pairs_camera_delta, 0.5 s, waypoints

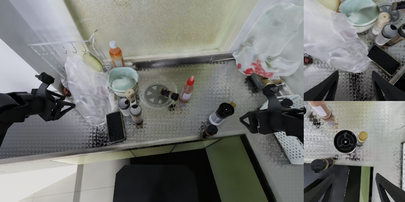R 354 61 478, -7 5 100, 98 -17 8, 69. L -315 5 501, 37 -8 93, 82 49 -29, 56. Base. Camera 639, 0 -49 -87

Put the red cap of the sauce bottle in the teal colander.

R: position x=-101 y=+21 z=+23 rotation rx=+3.0 ry=-3.1 rz=-2.9 grip=+1 | L: position x=+0 y=+0 z=+0 rotation rx=+0.1 ry=+0.0 rz=-0.1 grip=+1
